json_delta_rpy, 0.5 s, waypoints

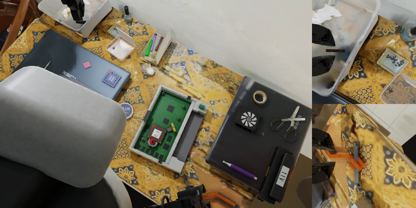R 209 -278 43, 36 -26 -90, 62 78 2, 23. L 479 485 45, -1 0 -100, -86 -51 1, 18. Camera 110 -155 977, 26 19 -95, 60 -80 0

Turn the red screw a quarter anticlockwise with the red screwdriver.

{"right": {"position": {"x": -0.1, "y": 0.3, "z": 0.1}, "rotation": {"roll": 0.0, "pitch": -0.1, "yaw": 0.0}, "grip": 0.26}, "left": {"position": {"x": -61.8, "y": -9.2, "z": 71.7}, "rotation": {"roll": -8.3, "pitch": -13.0, "yaw": 11.1}}}
